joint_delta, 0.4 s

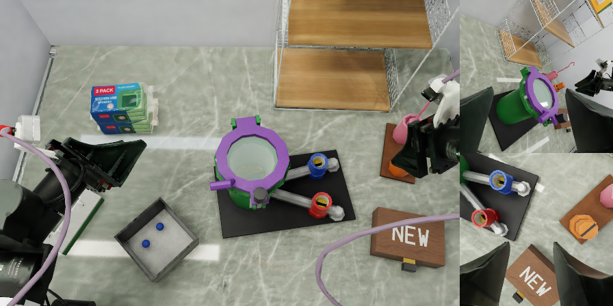R joints -16 86 76 -53 -36 -35, 337 -311 193, 52 47 -71, 53 -83 -17, 52. L joints -2 41 35 5 27 -46, 282 201 304, 89 -46 -1, -32 -62 72, 85. Camera 6 -4 869, 43 5 -90, 5 -100 -3

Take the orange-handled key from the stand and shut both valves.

R508661700298562226500
